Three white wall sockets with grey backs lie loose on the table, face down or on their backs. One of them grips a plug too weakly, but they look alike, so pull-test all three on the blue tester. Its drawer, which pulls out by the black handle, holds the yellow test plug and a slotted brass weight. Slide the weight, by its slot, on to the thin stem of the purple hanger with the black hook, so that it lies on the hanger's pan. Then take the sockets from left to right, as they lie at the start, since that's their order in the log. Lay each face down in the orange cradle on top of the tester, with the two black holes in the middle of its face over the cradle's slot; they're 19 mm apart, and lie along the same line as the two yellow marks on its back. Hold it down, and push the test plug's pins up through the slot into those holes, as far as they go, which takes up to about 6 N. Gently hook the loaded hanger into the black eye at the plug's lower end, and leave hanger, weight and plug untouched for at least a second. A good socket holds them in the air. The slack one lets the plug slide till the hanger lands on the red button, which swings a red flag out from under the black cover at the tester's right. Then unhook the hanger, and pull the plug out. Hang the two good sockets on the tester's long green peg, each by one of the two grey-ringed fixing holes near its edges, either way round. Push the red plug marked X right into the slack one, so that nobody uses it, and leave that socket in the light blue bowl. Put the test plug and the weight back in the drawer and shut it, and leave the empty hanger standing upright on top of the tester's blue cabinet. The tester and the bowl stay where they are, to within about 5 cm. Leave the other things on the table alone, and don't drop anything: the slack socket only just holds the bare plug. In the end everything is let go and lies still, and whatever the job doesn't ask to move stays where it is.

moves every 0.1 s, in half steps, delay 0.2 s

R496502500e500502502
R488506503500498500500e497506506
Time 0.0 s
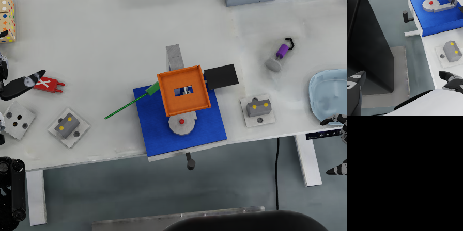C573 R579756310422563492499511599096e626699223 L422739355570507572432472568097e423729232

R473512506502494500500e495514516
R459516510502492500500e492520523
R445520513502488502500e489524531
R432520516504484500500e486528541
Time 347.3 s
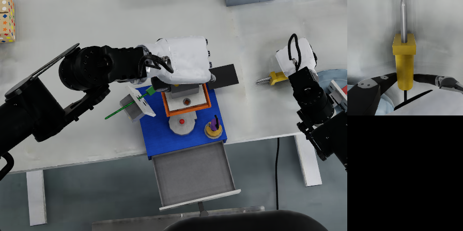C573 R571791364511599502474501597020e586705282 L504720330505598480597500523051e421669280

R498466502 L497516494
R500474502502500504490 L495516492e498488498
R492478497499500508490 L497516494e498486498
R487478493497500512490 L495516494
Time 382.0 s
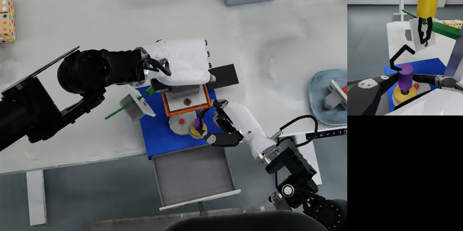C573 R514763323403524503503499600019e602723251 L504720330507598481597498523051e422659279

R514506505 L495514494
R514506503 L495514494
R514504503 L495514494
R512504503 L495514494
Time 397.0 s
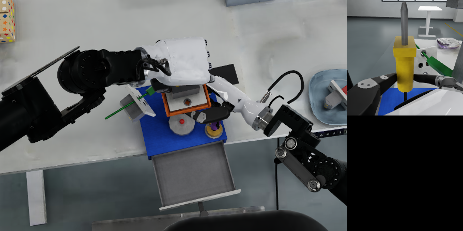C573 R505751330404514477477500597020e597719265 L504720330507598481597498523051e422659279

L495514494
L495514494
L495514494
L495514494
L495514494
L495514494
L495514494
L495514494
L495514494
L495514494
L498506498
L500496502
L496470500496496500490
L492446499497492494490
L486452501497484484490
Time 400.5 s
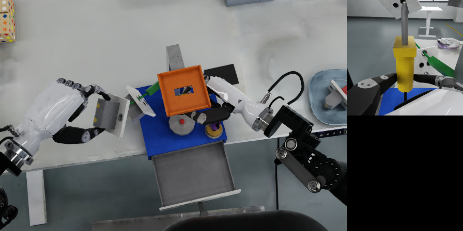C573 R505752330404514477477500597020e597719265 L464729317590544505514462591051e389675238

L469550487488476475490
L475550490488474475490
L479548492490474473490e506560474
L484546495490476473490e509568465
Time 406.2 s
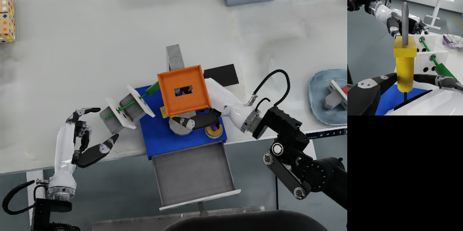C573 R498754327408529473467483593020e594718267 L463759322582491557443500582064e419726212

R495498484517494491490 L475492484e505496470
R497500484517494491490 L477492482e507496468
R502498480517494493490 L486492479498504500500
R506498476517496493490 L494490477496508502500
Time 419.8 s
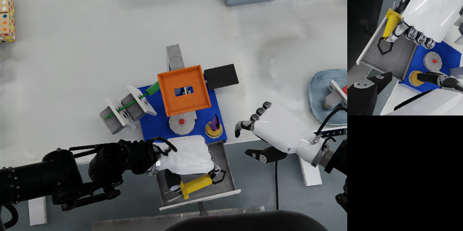C573 R536756311432572487445462574034e621706245 L512773292521582447592501538069e422694276

L499510494502508500490e502504500
L497508494502506500490e500504498
L497510492500508502490
L497512492500508502490
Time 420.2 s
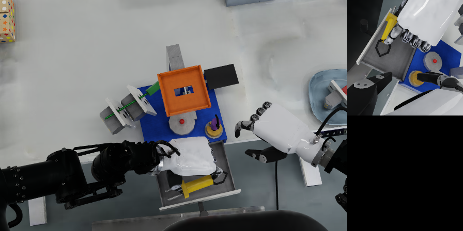C573 R536756311432572487445462574034e621706245 L512774293518584448594500534068e423695276

L499512494502508500490
L497512494502508500490
L497512492502510502490
L497512492502510502490
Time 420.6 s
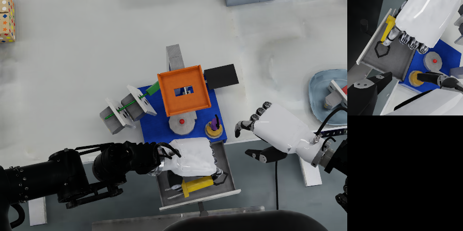C573 R536756311432572487445462574034e621706245 L512776293516585450595500530068e424696276

L499510492502510500490
L497510494500508500490
L497512494500508502490
L497510494502508502490
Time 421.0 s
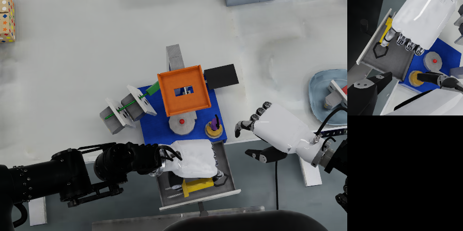C573 R536756311432572487445462574034e621706245 L513778293514586451597499526068e425696277

L497506492500506502490
L495504492
L495502492
L495502492
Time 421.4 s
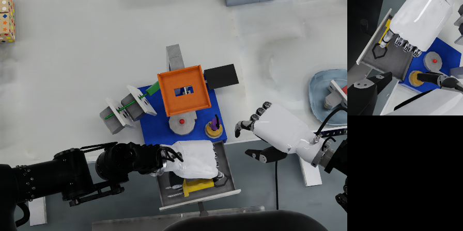C573 R536756311432572487445462574034e621706245 L513779293512587452597499524068e426697277

L495502492
L496500496
hold
hold
hold
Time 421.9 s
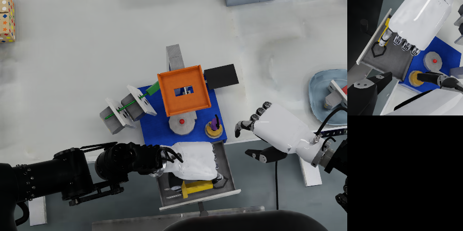C573 R536756311432572487445462574034e621706245 L512779292511587451597500523068e427696277

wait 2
L502514498
L504524496
L505526494500502498490
L502522498
L500520500
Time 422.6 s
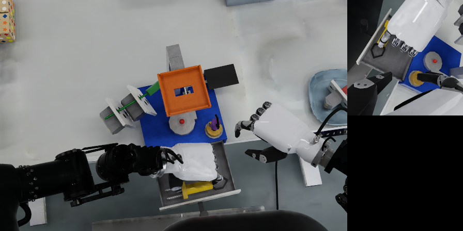C573 R536756311432572487445462574034e621706245 L513782292511587451597500523068e428697277

L500518498
L500516498
L500516498
L500516498
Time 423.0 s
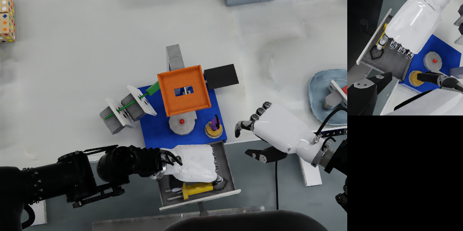C573 R536756311432572487445462574034e621706245 L513785292512587451597499522068e429700276

L500512498
L500506498
hold
hold
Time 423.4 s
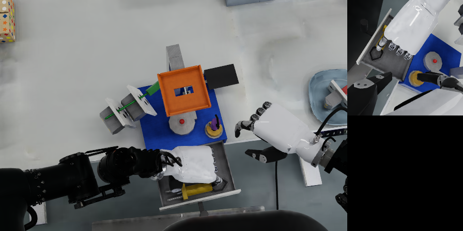C573 R536756311432572487445462574034e621706245 L513788292512586451597499522068e430701276

hold
L500502498500500502523
L500500500500500502523
L500500500500500500514
hold
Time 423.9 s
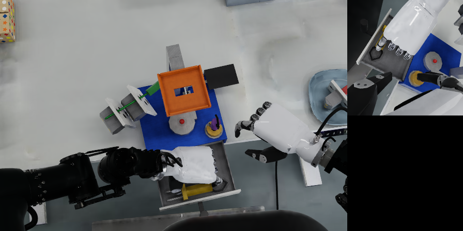C573 R536756311432572487445462574034e621706245 L513788292511587451598500522075e430701276

hold
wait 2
L500486502
L500470502
L501460506
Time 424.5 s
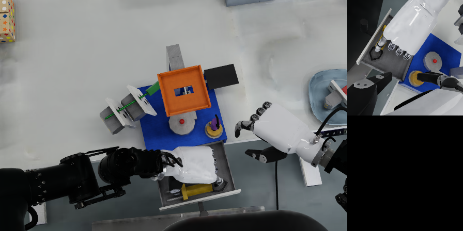C573 R536756311432572487445462574034e621706245 L513787291511586451598500522082e429700276

L499460506
L500476504
L502490502
L500498502
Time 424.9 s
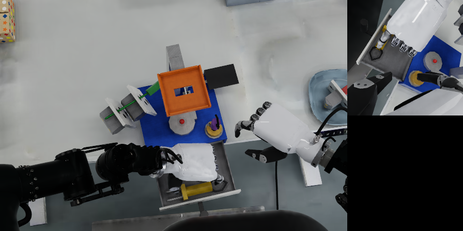C573 R536756311432572487445462574034e621706245 L513781292511587451598500522082e427697277

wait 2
R497506508496504500500e496506504
R491518529490516499500e483522507
R483534553482528496500e467542511
R477550560474536496500e450556516
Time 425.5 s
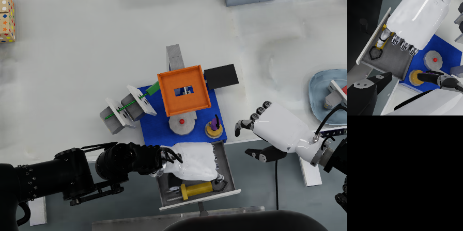C573 R536757314432573489449465578034e619709246 L513780292511587451598500522082e427697277

R471560554468540493500e438562517
R468562539464538493500e432560516
R468556523466532493500e433552514
R471546510473524492500e443540511
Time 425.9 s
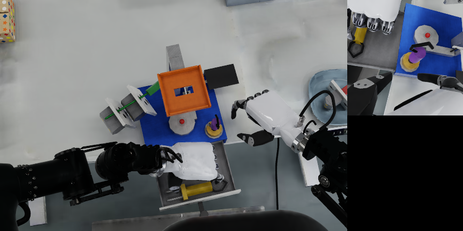C573 R534768324434575492469483594034e611717249 L513780292511587451598500522082e427697277

R476528500484514495500e461524507
R484510499494504499500e482510502
R494504499
hold
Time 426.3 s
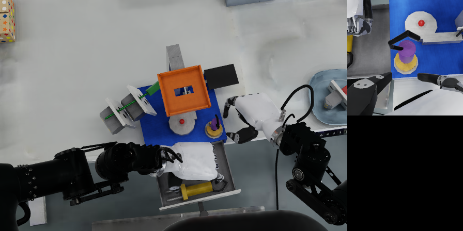C573 R530776326437577490483499599034e601724250 L513780292511587451598500522082e427697277

hold
hold
L468466499496484496500
L436432498495468492500
L415422503493462491500
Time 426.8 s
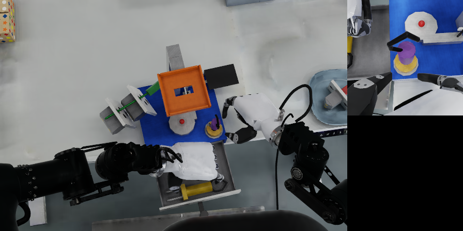C573 R529776326437577489483500599034e601724251 L512779292513586451597499524082e425696276

L416424501493464491500
L411432508493464493500
L409436512493464491500
L420450515495468494500
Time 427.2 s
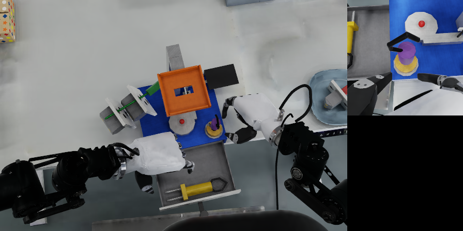C573 R529776326437577489483500599034e601724251 L493762293533582453586495551082e405686265

L433460514494472495500
L440464515494476495500
L461478511498486498500e479488462
L461482513498484498500e483492464
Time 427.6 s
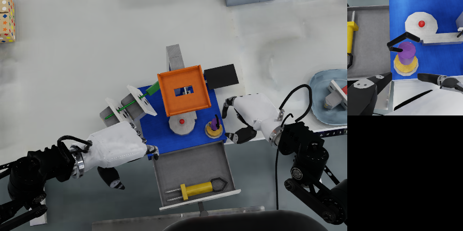C573 R529776326437577489483500599034e601724251 L480754296545578457574494567082e395678254

L448482516494478497500
L434478524494476497500
L459486514496486498500
L458492520498484500500
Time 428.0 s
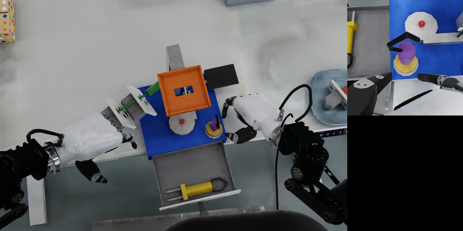C573 R529776326437577489483500599034e601724251 L469748300554575463562494578082e391674246

L449490528496478500500
L439490533496476502500
L458494522498484502500
L470500523498488504500
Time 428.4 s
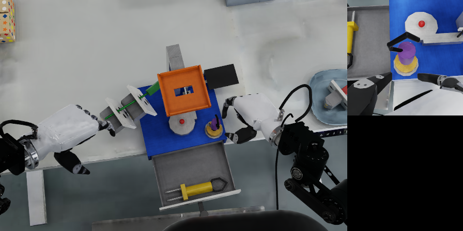C573 R529776326437577489483500599034e601724251 L459746306559574469551496586082e389671242

L474506526498488504500
L478508526500488504500
L482506519498492504500
L487504515498494502500
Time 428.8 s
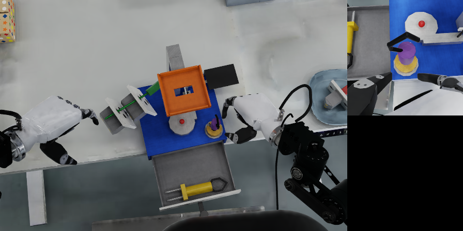C573 R529776326437577489483500599034e601724251 L453746311560576473543498590082e389671241

L489504513500494502500
L491504511500494502500
L493504509
L491504511498496502500
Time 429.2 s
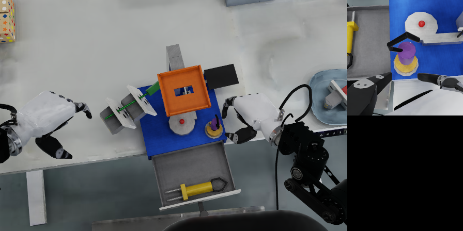C573 R529776326437577489483500599034e601724251 L451747313560576475539499592082e389671242

L491504509498494502500
L495502506
hold
hold
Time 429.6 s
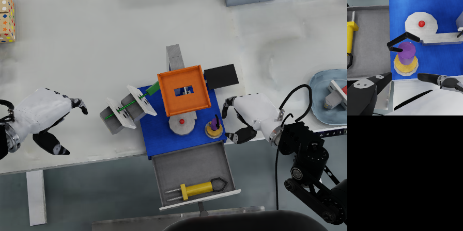C573 R529776326437577489483500599034e601724251 L449748315560577477536500593082e390671242

hold
hold
R500500500500500500515
R500500500500500500515
R500500500500500500509
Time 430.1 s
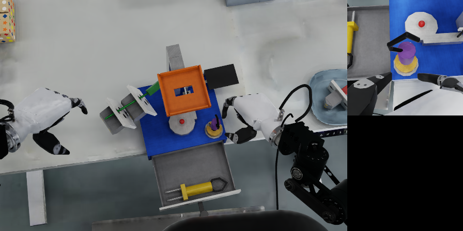C573 R529776326437577489483500599040e601724251 L449748315560577477536500593082e390671242

hold
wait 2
R490506499
R482514498
R480514496
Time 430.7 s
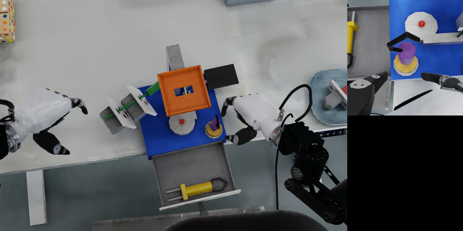C573 R529776326437577489483500599046e600725251 L449748315560577477536500593082e390671242

R480514496500502502500
R478516498
R480516496
R488508499
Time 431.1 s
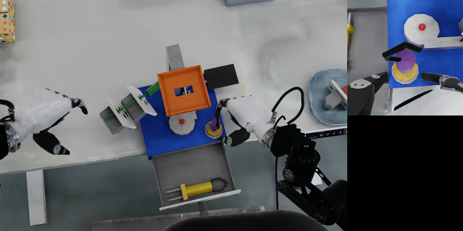C573 R525779326437577490484500599046e598726251 L449748315560577477536500593082e390671242

R496502500
R500500500500502500468
R500500500500502498468
R498500498500500500486
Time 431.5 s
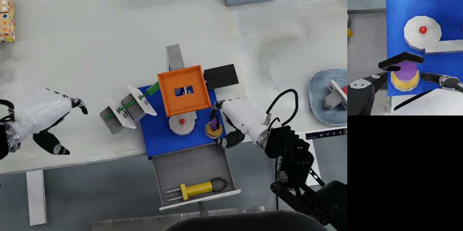C573 R523781326436577490484500599035e596727251 L449748315560577477536500593082e390671242

R498500498500500500486
R500500498500500500486
R504492496
R506482495
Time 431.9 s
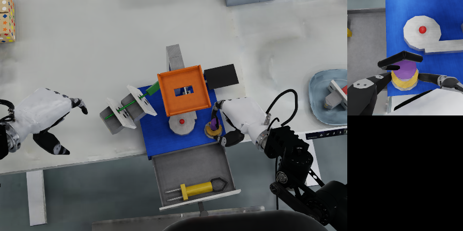C573 R523781326437577490484500599035e596727251 L449748315560577477536500593082e390671242

R517488489
R523498484
R528504480
R526500482
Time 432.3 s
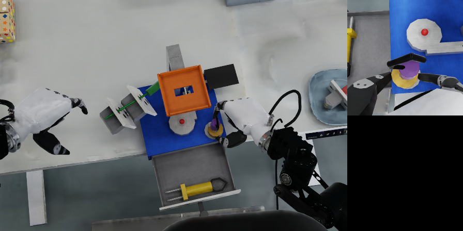C573 R525778324436577490484500599035e598726250 L449748315560577477536500593082e390671242

R526498482502494496490
R526496482506490495490
R526496480509488493490
R526496480506486495490
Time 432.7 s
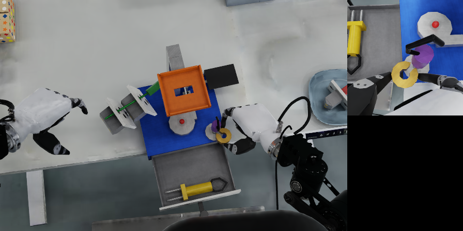C573 R530778320438578489480498598035e603724246 L449748315560577477536500593082e390671242

R522494478507484493490
R518492475509484491490
R514492473511484491490
R514494479509486493490
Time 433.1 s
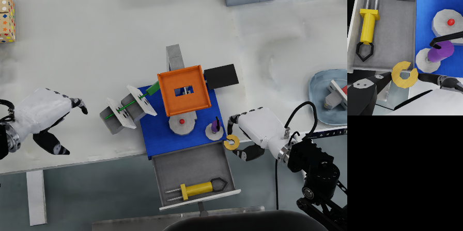C573 R533777316443581487471494595035e608721245 L449748315560577477536500593082e390671242

R506494476507486493490
R500492474509486491490
R496490472509486491490
R498492476509486491490
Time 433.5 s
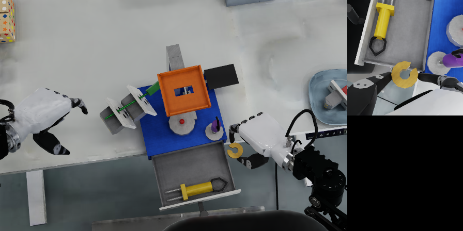C573 R534775311449585486460490591035e612718243 L449748315560577477536500593082e390671242

R492494479509488493490
R484496481507490493490
R477496482507490493490
R475494484509488493490e500492522
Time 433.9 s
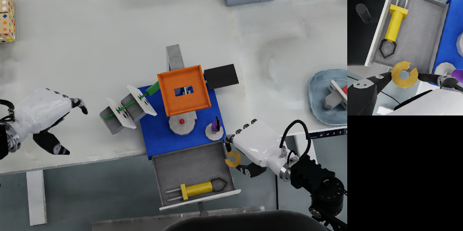C573 R532774305456589487450488586035e614716244 L449748315560577477536500593083e390671242

R475492486509488493490e502488526
R488490501508494495490
R484494499506494497490
R479498492506492495490
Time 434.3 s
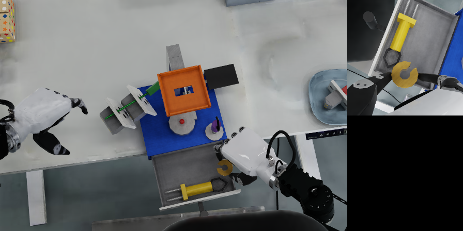C573 R528773302461591488444486581035e613716246 L449748315560577477536500593083e390671242

R471496491509490493490e491494533
R470494493509488493490e491490539
R472488504510488495490
R480492500506494497490
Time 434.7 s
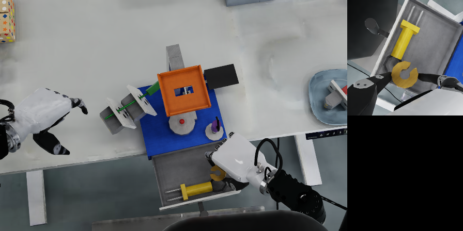C573 R523774299467594490437486576035e612716250 L449748315560577477536500593083e390671242

R478500500506492495490
R474504504511486491490e484488547
R469504505511484491490e481482557
R474494520513486493490
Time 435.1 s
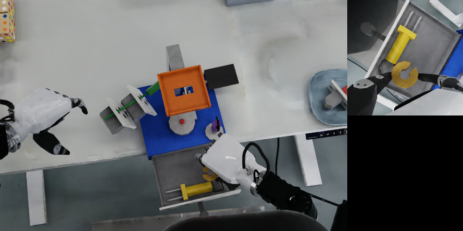C573 R519775297472596491430487570035e609715255 L449748315560577477536500593083e390671242

R473498516513484493490
R473506512513480491490
R473508514513480491490e471476554
R480510520513478491490e473466560
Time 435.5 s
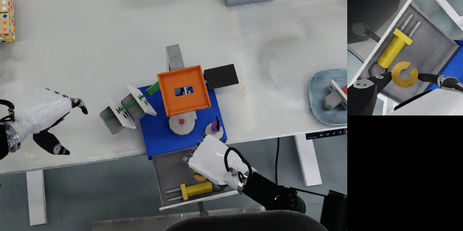C573 R514775299478597495423485562035e606713263 L449748315560577477536500593083e390671242

R485500537519478492490
R489506531517480491490
R493504515508488497490
R497506512504496498490e485476531
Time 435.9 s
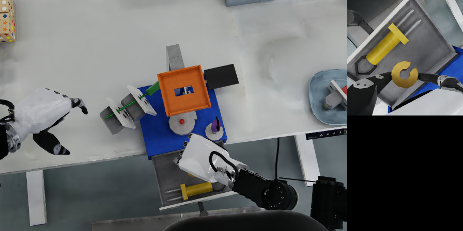C573 R511779302486599502412486546035e601709272 L449748315560577477536500593083e390671242

R497512508502496498490e481474532
R494504520506496499490
R495508512506496499490
R497512506
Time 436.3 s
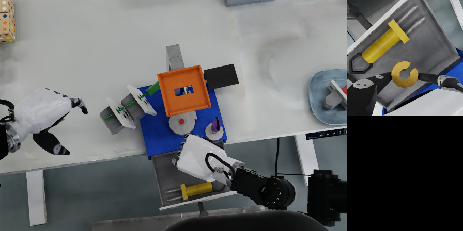C573 R510781304487599503411487543035e598706276 L449748315560577477536500593083e390671242

R497510506502496500490e482480523
R500508502e482474527
R495494516
R495500510
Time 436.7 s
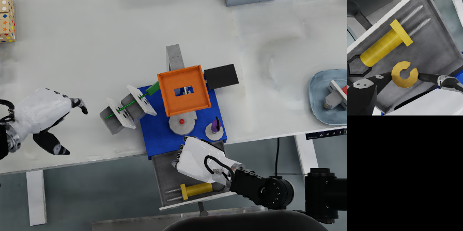C573 R511784304487599503409487540035e596705278 L449748315560577477536500593083e390671242

R498508504
R498508502e485492513
R500510498e483488515
R495500510
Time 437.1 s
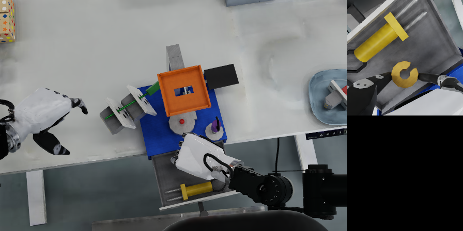C573 R511786303488599503409487540035e594703280 L449748315560577477536500593083e390671242

R495504508
R498508504
R500508500
R500510498
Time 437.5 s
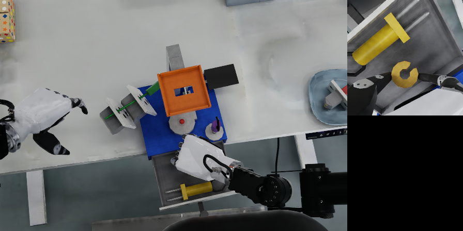C573 R510787305487599505409486540035e592703281 L449748315560577477536500593083e390671242

R500510500e487496509
R498506500e485492511
hold
hold
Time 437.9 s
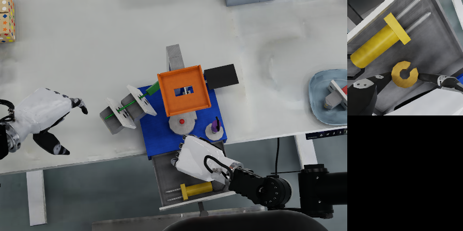C573 R510788305486599505410486540035e591703281 L449748315560577477536500593083e390671242

hold
R502504498
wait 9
R502502498500500498522
R502502498500500498522
